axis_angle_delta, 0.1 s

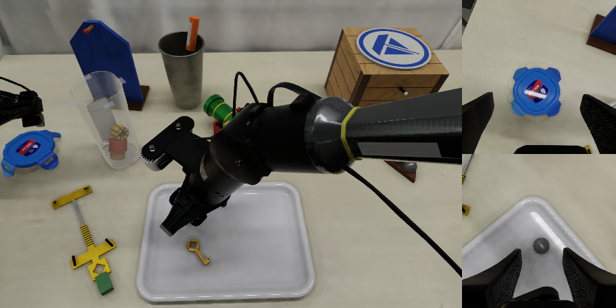R 276 60 55, 25 33 -91, 79 -61 0, 47. L 383 377 102, 48 14 -87, 27 -96 0, 98. Camera 20 10 484, 63 -1 -78, 1 -100 2

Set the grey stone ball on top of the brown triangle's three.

right position: 0.1 0.2 -1.0; rotation: 0.83 0.19 0.52 0.3; gripper: 4.6
left position: 0.2 0.1 -1.4; rotation: 0.53 0.38 -0.75 0.2; gripper: 9.9
